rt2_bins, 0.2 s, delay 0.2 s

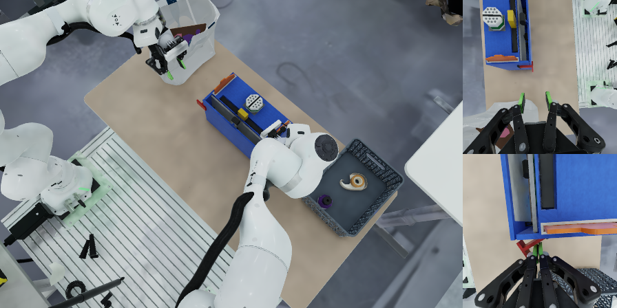R 581 -170 147, 0 33 -95, 100 0 -1, 0. L 542 259 276, -1 -38 -93, -100 2 0, 49. Camera 255 -259 1183, 21 20 -96, 68 -73 0

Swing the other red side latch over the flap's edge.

0 125 132 128 130 127 128 254 128 128 128 128 128 128 102
